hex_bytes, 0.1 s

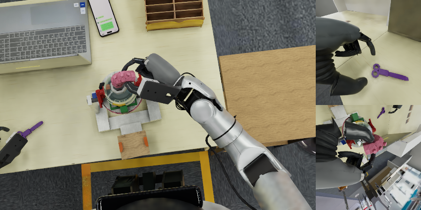R -79 909 259, -96 28 -10, -12 -5 99, 25, tips 67 96 114, 67 124 144, 46 91 76, 21 106 83, 1 113 79. L -472 1184 131, 37 89 27, 56 2 -83, 59, tips 63 -89 116, 60 -152 127, 32 -104 59, 13 -114 66, -8 -116 61. Camera 1233, 0 98 20, 100 0 0

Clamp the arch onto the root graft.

800800800800800800FFF8008008008008008008008008008008008008008008007F97FB834832812815727800800800800800800800800800800800800800800800
